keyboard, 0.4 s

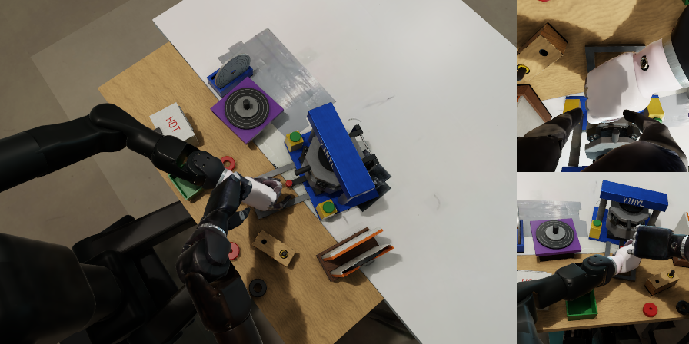R -41 755 151, 39 91 16, -37 -1 93, 37, tips -19 79 182, -20 133 191, -27 87 128, -44 92 126, -64 97 121. L 51 876 203, 74 50 45, 53 -1 -85, 39, tips -2 97 164, -4 159 169, 13 111 115, 30 104 112, 46 110 111. Camera 917, -1 96 27, 100 1 0

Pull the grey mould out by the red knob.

R> d2 x3 L> d11 f9 w13 q1 x3
